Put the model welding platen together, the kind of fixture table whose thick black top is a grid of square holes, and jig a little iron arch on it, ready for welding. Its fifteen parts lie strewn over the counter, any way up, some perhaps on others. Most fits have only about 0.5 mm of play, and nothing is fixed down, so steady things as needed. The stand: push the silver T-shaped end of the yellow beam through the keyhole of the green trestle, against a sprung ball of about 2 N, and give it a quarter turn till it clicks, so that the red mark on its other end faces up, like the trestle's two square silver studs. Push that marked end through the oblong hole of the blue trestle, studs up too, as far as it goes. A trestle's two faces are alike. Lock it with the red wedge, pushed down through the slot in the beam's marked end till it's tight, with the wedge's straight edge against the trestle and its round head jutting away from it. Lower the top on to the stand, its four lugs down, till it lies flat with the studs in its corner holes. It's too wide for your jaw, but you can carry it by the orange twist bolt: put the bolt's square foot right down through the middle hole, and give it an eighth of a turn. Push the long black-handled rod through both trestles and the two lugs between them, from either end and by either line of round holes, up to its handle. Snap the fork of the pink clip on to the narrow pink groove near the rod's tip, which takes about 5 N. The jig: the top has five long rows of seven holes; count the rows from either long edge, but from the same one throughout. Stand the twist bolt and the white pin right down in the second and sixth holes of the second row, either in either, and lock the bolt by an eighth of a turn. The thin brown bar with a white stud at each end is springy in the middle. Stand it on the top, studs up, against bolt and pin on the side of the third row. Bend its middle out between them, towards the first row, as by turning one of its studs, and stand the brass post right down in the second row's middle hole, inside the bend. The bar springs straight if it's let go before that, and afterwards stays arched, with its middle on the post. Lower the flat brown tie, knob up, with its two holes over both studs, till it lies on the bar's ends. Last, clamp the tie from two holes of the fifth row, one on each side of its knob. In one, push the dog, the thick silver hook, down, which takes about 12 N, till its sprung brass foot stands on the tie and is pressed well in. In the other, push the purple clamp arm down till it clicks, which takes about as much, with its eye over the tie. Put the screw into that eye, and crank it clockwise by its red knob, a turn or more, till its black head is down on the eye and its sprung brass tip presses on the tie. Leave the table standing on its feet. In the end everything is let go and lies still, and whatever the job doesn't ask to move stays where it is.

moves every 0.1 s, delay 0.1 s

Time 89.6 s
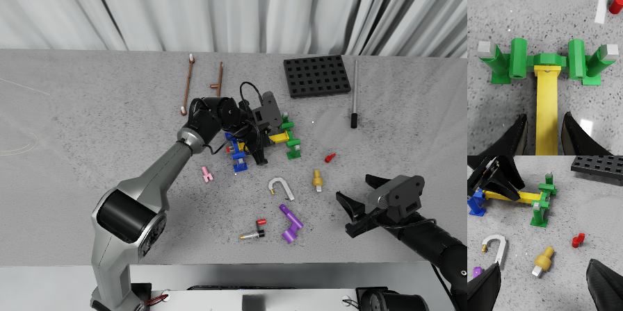C568 R560649295458561568587506549067 L520669332560578516526500403027

R508514524485508493500 L468473489498497499507
R508510521490507493500 L473480489498497499500
R507509522492507492495 L473480488498497497509
R506508524493506492495 L472480486498496496509
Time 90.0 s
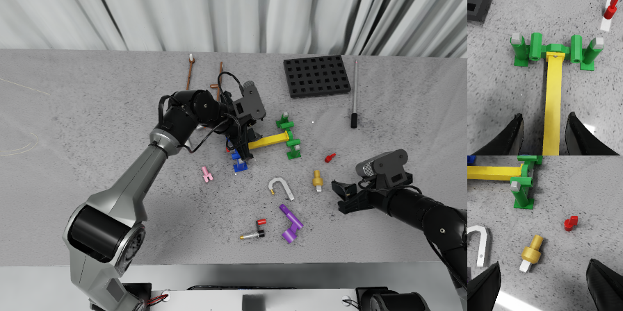C568 R562657302467576556591511540066 L510659331561576521532500405038

R507508526494507491500 L472480485498496496505
R506507527496507490500 L471479483498496495510
R505506527497506490500 L471480481498495495509
R505504526499506490500 L472482480498496495505
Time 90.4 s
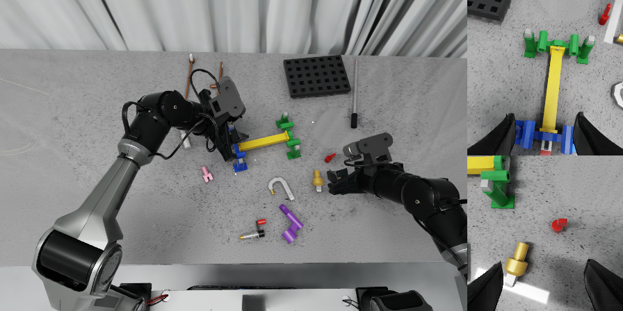C568 R561663309476585548594509532063 L500648327565572526538500407051

R505500521501504491500 L473483479498495495511
R505495516503503493500 L474484477498495494510
R505492513505501494500 L476486477498495494505
R506488510506500495500 L476489474499495494508
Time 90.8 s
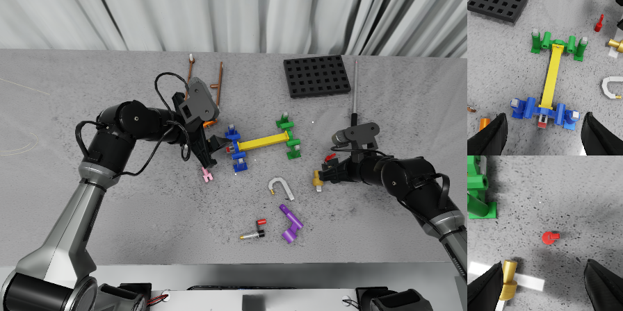C568 R561668314483588543596506526063 L490639321567566534545500411060

R507486507506499495500 L477492472499495493508
R507485506507499496500 L478495472499496493500
R507484504507498496500 L480501470500495492500
R507485504507498496500 L481506468501494491500
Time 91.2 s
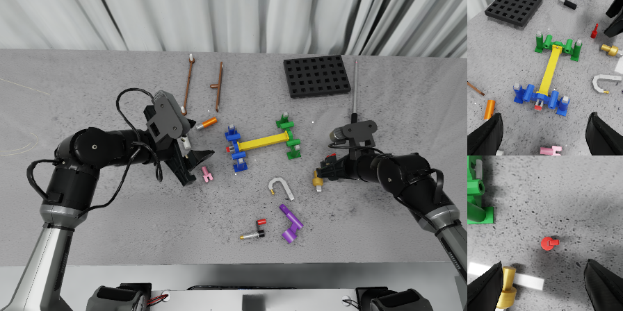C568 R561668315484589543597505525063 L480632311568559543552502415068

R507485504507498496500 L483510470501494491500
R506486503506498497500 L485514473502492491500
R504488502505499498500 L487517476502492491500
R502492501503499499500 L489519480501492492500
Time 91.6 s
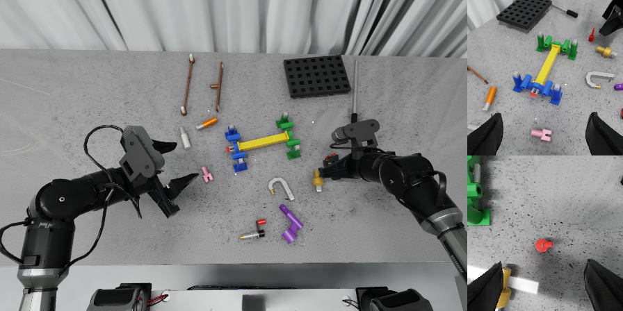C568 R562665315486587547596501527063 L473633298568550554560505420068

R501496501 L493516490499494493500
L495516495499495493500
L496517497498495493500
L497518498498496493500
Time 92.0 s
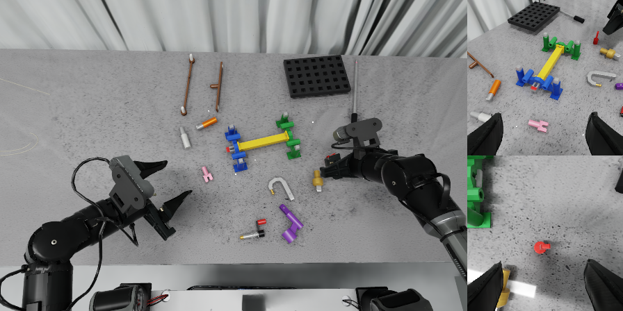C568 R562664316486587548596500527063 L471635292566543562566508425068

L498517499497497494500
L499515501496497494500
L499514502496498494500
L498514503495498493500
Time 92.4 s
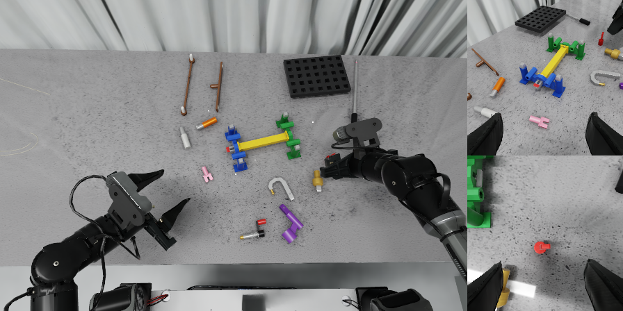C568 R562664316486587548596500528063 L470637289563539567569510428068

L499515503495498493500
L500514502495499493500
L502513503494500494500
L502511506493501494500
